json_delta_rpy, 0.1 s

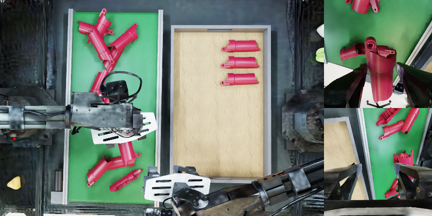R -126 11 224, 14 36 -92, 7 92 37, 60. L -50 118 185, -22 17 -96, 24 -94 -23, 39. Camera 10 -1 885, 3 3 -100, 2 -100 -3

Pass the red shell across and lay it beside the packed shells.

{"right": {"position": {"x": 6.8, "y": 8.9, "z": -0.6}, "rotation": {"roll": -0.1, "pitch": -0.3, "yaw": 0.6}, "grip": 0.91}, "left": {"position": {"x": 3.7, "y": -7.0, "z": -6.4}, "rotation": {"roll": 1.5, "pitch": 1.4, "yaw": -2.1}, "grip": 0.00}}
